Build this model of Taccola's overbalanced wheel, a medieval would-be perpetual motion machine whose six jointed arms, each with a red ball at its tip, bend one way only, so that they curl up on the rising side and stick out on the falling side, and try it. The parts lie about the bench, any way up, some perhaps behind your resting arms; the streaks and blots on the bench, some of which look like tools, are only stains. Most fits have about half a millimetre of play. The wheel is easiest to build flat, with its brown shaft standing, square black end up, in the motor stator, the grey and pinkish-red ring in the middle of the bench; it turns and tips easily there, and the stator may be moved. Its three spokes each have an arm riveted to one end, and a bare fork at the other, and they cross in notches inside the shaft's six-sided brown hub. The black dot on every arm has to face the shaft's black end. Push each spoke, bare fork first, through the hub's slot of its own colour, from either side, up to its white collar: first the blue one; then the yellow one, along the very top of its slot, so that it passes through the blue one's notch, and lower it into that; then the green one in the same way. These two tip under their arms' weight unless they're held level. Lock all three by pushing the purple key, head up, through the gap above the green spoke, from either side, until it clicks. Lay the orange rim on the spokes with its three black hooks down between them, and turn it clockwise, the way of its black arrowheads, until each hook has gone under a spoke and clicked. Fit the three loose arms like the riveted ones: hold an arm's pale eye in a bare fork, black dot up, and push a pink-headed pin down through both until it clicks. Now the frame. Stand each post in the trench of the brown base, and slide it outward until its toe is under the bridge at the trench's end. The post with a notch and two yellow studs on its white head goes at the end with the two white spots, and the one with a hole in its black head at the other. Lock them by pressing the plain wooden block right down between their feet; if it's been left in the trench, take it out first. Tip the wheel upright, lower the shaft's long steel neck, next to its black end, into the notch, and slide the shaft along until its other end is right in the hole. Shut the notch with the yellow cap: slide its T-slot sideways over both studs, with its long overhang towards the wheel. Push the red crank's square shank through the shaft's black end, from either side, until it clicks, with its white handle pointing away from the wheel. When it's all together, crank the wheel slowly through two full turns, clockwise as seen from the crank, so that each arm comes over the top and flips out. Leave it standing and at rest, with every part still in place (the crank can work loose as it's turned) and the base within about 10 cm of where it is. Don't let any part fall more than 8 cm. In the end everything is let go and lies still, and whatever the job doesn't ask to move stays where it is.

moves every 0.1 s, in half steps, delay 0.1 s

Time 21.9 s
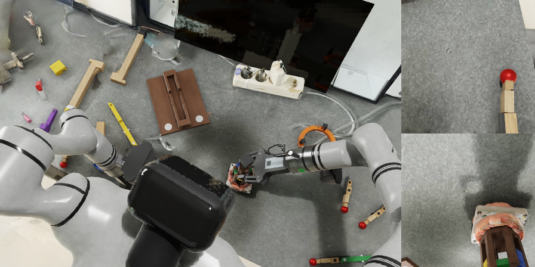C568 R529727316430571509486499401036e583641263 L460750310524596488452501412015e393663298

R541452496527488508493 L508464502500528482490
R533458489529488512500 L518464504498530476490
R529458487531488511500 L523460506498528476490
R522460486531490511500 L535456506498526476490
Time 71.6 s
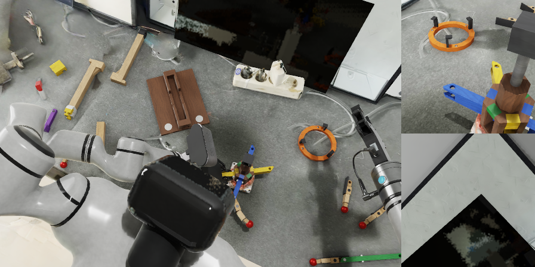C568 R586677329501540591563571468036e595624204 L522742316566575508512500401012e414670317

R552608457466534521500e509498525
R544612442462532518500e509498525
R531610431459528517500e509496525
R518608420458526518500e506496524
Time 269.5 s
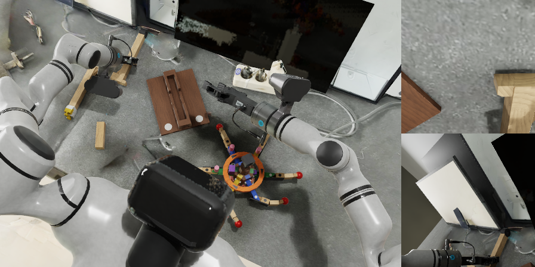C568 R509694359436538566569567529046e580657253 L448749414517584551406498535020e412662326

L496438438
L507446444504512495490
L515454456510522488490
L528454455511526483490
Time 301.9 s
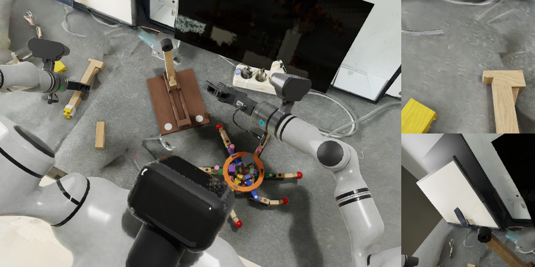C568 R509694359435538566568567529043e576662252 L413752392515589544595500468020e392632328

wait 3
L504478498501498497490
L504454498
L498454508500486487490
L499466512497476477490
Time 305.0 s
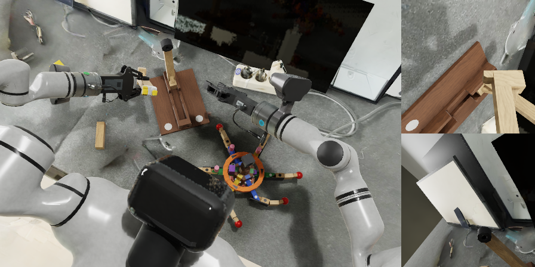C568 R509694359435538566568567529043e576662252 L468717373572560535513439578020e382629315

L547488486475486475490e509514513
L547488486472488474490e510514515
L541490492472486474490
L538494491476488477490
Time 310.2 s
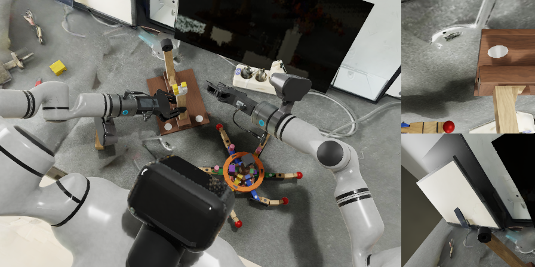C568 R509694359435538566568567529043e576662252 L491730363583550524473500596020e394646324

L501502493
L502502495
L500502496
L499502494
L501502493
L502502495
L500502496
L499502494
L501502493
L502502495
L500502496
L499502494
L501502493
L502502495
L500502496
L499502494
L501502493
L502502495
L500502496
L499502494
L501502493
L502502495
L500502496
L499502494497500499514
L501502493497500499514
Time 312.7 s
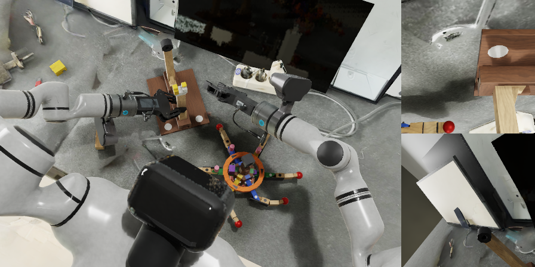C568 R509694359435538566568567529043e576662252 L491730363583550524473500596020e394646323

L500502496498500501511
hold
hold
hold
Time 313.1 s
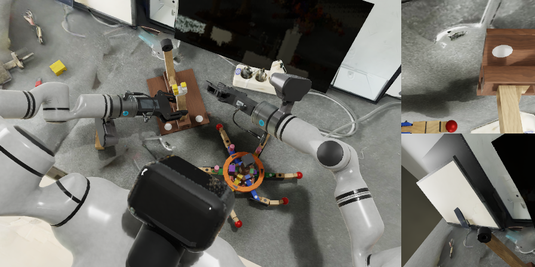C568 R509694359435538566568567529043e576662252 L491730362584550523473501596032e393646323

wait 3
L476486493
L451470485
L458480493
L470492500496488509514
L478492496491478516514
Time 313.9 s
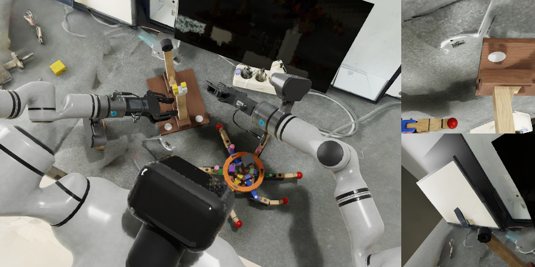C568 R509694359435538566568567529043e576662252 L484726360582551524471502596035e389641321

L467496497489472522509
L461504498489470526500
L460506497488470524500
L459508495487472523500
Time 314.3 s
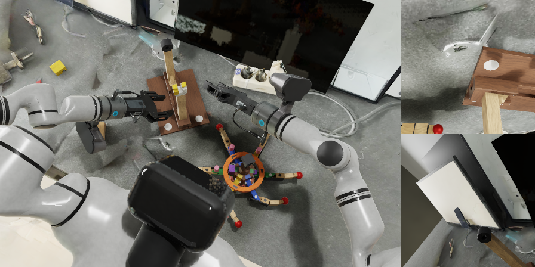C568 R509694359435538566568567529043e576662252 L479725360568565535453502588046e384639313

L458510498487470523500
L457510500490470524500
L455516506490470524500
L453522514491472521500
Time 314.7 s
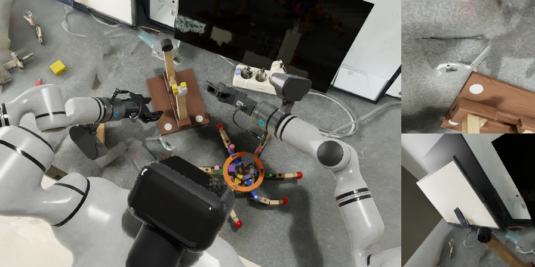C568 R509694359435538566568567529043e576662252 L470727360547578541434500575046e384644308

L454520516492472520500e525544505
L453520514490470519500e530544509
L454518507488468516500
L447514503488468516500
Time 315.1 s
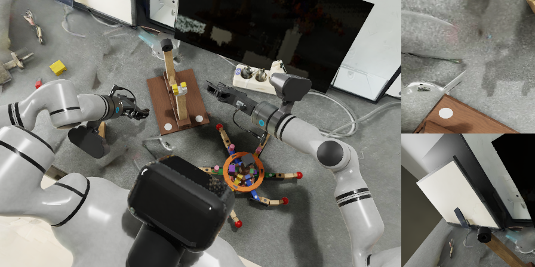C568 R509694359435538566568567529043e576662252 L459731363526587543420494559046e388651310

L441508495486468516500
L438504490487470514500
L436506491485468510500
L436510491483468507500
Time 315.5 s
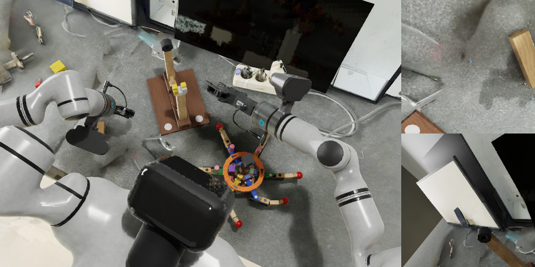C568 R509694359435538566568567529043e576662252 L446733362507592538409490539046e391653314

L461506498490482503500
L468508499491484500500
L466510500488480499500
L465510503489480501500
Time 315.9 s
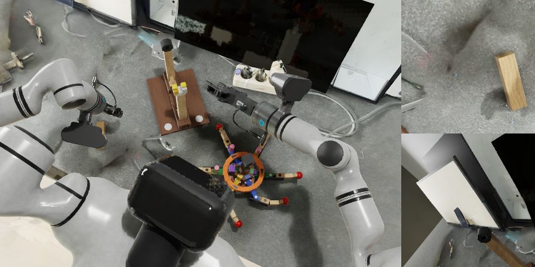C568 R509694359435538566568567529043e576662252 L438734361500595530404492525046e391652314

L479508502492488502500
L483506502493488499500
L483504502492486498500e502504499
L483504502492488498500
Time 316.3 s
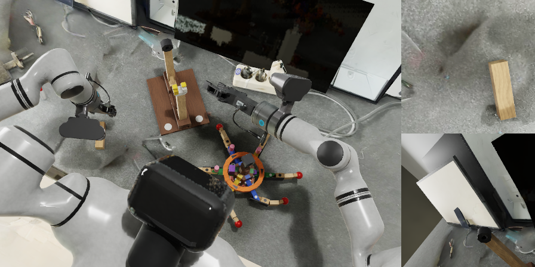C568 R509694359435538566568567529043e576662252 L433736361497597524401493515046e391651315

L487508498489488497500
L487506498492490498500
L488504502486482494500
L487504500479474491500
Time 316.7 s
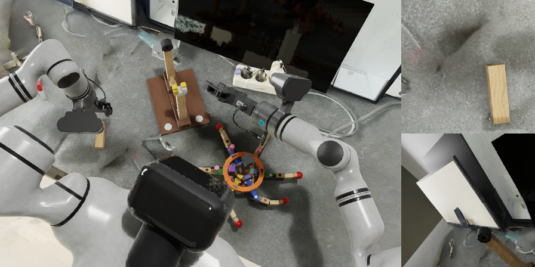C568 R509694359435538566568567529043e576662252 L430737361497599516400496506046e391651316

L493500504488484495500
hold
hold
hold
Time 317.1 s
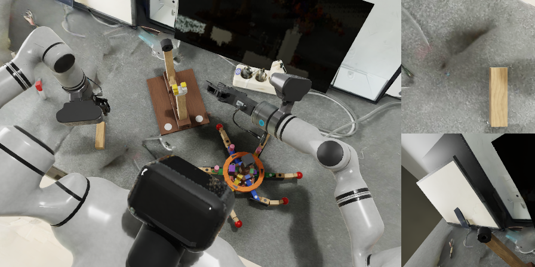C568 R509694359435538566568567529043e576662252 L429737361499600509400499497046e392650318

hold
L501514472
L501526447
L503530442
L501528459497500499500
L502528470
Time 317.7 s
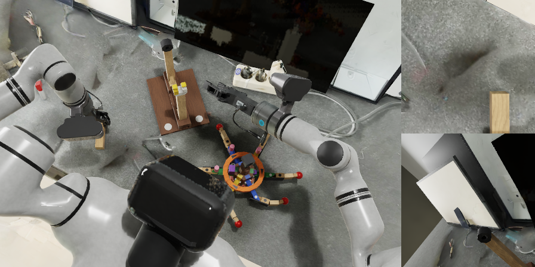C568 R509694359435538566568567529043e576662252 L429742352499600508400499498046e391653313

L503524476
L502520478
L502512487
L502512495
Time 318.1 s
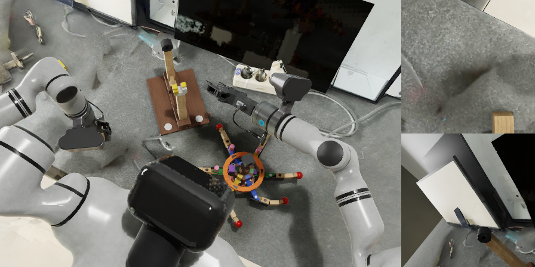C568 R509694359435538566568567529043e576662252 L429746348499600507400499498046e390655309

L503514501
L500516500
L501516502
L503516501
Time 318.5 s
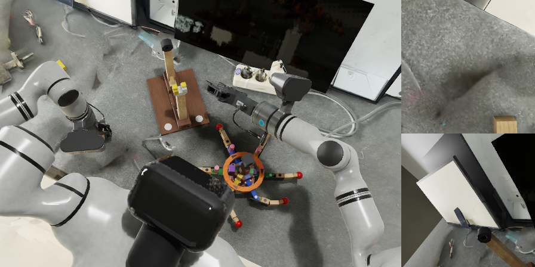C568 R509694359435538566568567529043e576662252 L429749347499600507400499498046e391656308

L503512501
L503506501500500500460
L501502502500498500460
L501500502500498500467
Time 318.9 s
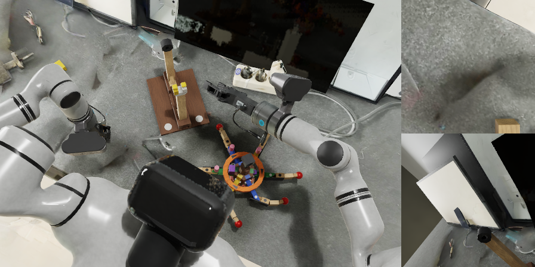C568 R509694359435538566568567529043e576662252 L429751347499600507400499498027e392657308

L500500500500500500480
L500500500500500500479
L501500502500500500479
hold
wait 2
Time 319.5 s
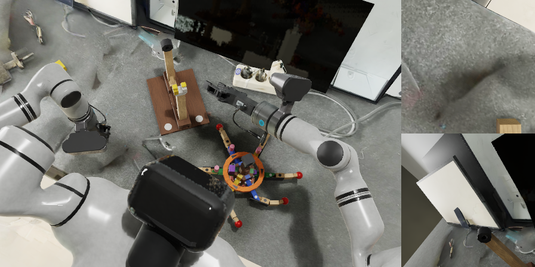C568 R509694359435538566568567529043e577662251 L429751347499600507400499498022e392657308

hold
R522496481 L500484500
R545492460 L503466501
R560494455 L501458502501498502490
R542498468 L499472503
R539496468 L518472513500496500490
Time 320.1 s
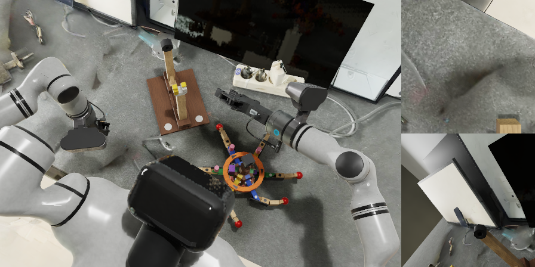C568 R517693352435538566568567529043e580661244 L430745347498600507400499497022e391655310

R545490458 L539464522500492500490
R559492453 L553456531501494497490
R539496468 L537470519
R538496466 L539480522502496499490
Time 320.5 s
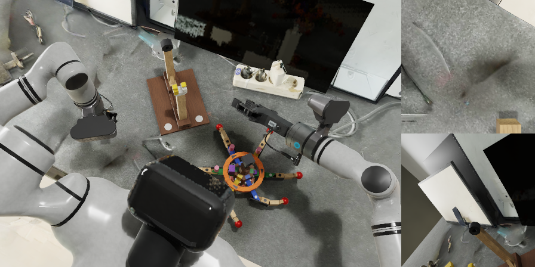C568 R526691345435538566568567529043e584660236 L437738351499600506400499492022e395655317

R545490458 L548480526501494502490
R559492453 L565476533502496499490
R538496466 L544484522
R537496467 L544488522499498498490
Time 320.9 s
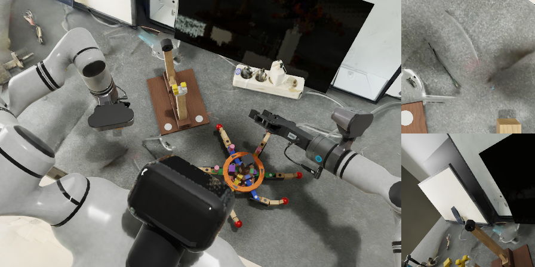C568 R535689337435538566568567529043e586659228 L446734357498600507401499488022e403656325

R545492458 L553486526
R559492453 L570482533501496497490
R539498468 L545488521
R538496466 L544492519500498500490
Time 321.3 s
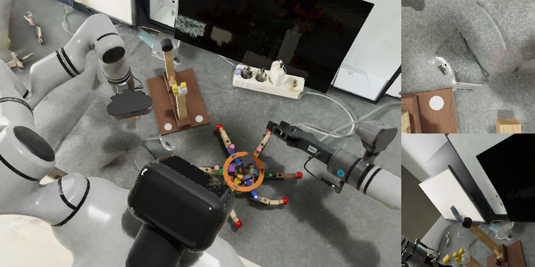C568 R544687329435537566568567529043e587657222 L456732362499600507401500486022e413655332

R547492457 L553492526500496500490
R559492453 L568488534501496497490
R537496467 L546492523
R539496468 L549496524500496500490
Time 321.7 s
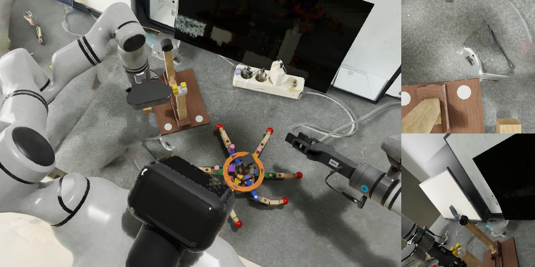C568 R553686321435538566568567529043e588654217 L466730367499600506402500483022e423654337

R548492458 L556500529
R559490453 L570496533502496499490
R537494467 L548496522
R536494469 L539510518501496497490
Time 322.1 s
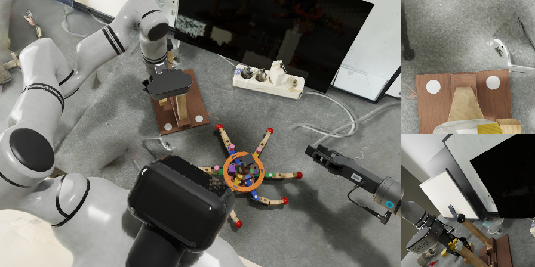C568 R562684314435538566568567529043e589651213 L476730373498600506402499479022e434652341

R539492463 L533522519500492500490
R543494466 L535522515500494500490
R532496471 L533516512501496497490
R526494477 L524514510
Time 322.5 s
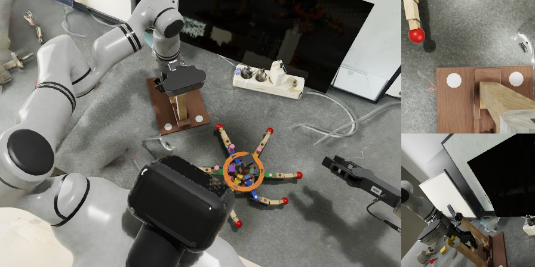C568 R569683307435538566568567529043e590649211 L483733376498600506403500474022e442651342

R514496488 L513508507
R505498497 L505512502
L501516502
L500518500
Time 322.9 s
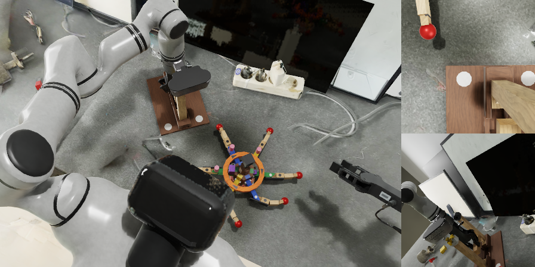C568 R572683305435538566568567528043e591648211 L485736377499600506403501474022e444651341

L500516500
L500516500
L498516501
L497514499
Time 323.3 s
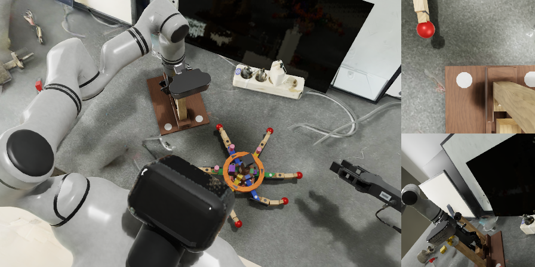C568 R572682305435538566568567529043e591648211 L485739377499600506403501474022e445652341

L499510498
L500506500
hold
hold
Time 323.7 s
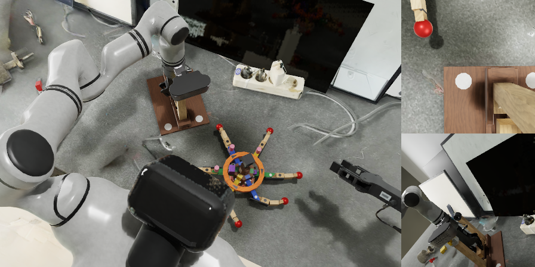C568 R572682305435538566568567529043e591648211 L485741377499600506404500474022e446653340

hold
L500504500497500506490
L500506500493500513490
L508506498493500513490
L512506496493500513490
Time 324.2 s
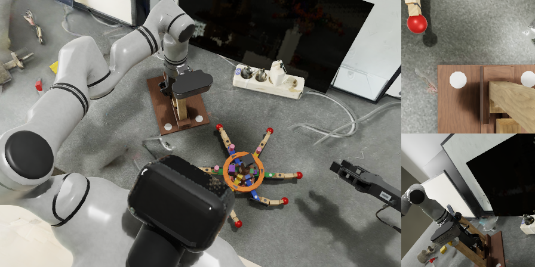C568 R572682305435538566568567529043e591648211 L484742377493600502404493473022e453650340

L510508497496500509490
L514506497498500505490
L514506497499500498490
L516504500502500495490
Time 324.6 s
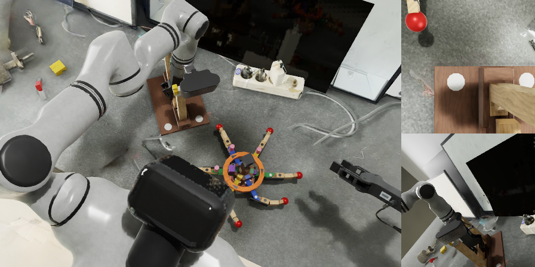C568 R572682305435538566568567529043e591648211 L484743377486599500405486473022e465645339

L506506499502500490490
L498506501504500486490
L496510500505498484490
L493512499503498485490
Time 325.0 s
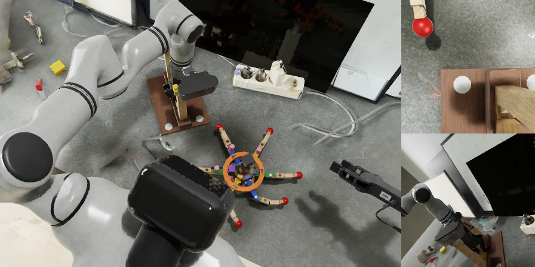C568 R572682305435538566568567529043e591648211 L486744377493600502404494474022e456649340

L496514500502498490490
L496516502
L498510501
L498510501501500497490
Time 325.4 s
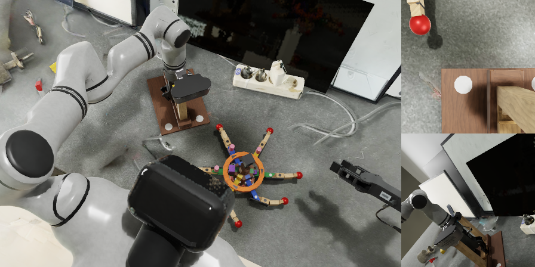C568 R572682305435538566568567529043e591648211 L486747376499600503404500473022e449653339

L498514501
L497512499
L497508499
L500500500
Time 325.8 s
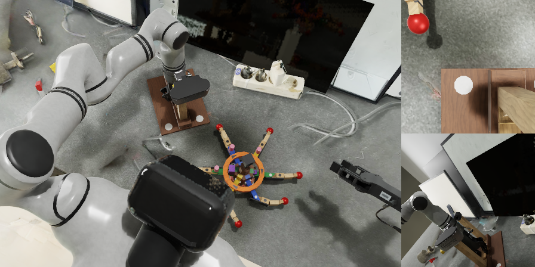C568 R572682305435538566568567529043e591648211 L486748377500600503404501473022e449654339

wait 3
L500504500497500499490
L500508500496498497490
L500508500
L500500500500500500490
hold
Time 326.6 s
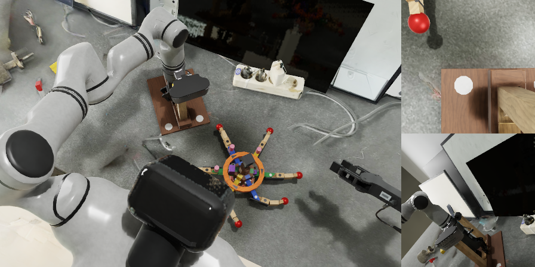C568 R572682305435538566568567529043e591648211 L486748377501600502404501473022e449653339

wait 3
L500504500499498498490
L500508500496498497490
L500508500
L500500500500500500490
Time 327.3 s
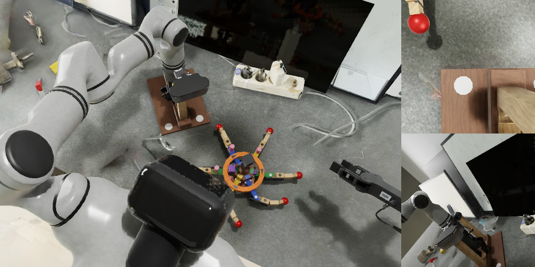C568 R572682305435538566568567529043e591648211 L486748377501600501404501473022e450653339

hold
hold
hold
hold
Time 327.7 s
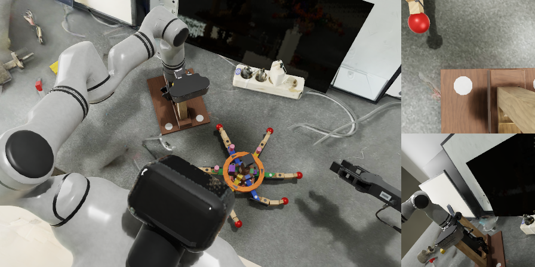C568 R572682305435538566568567529043e591648211 L486748377500600501404501474022e450653339

L500504500499498498490
L500508500499496498490
L500510500
L500510500
L500500500500500500490
hold
